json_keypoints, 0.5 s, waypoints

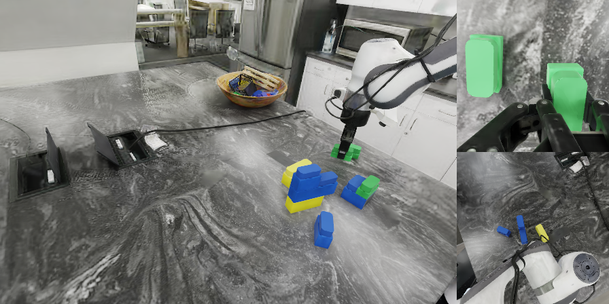R 413 -200 46, -4 -1 -100, -7 100 -1, 31. Camera 379 578 497, 43 -70 -57, -83 -55 5
{"arm": {"points": [417.8, -199.2, 165.8, 415.1, -225.8, 46.1, 411.5, -174.6, 45.8]}}

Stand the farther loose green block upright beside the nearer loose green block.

{"arm": {"points": [398.2, -196.0, 141.9, 398.3, -206.5, 21.9, 398.2, -186.4, 21.8]}}
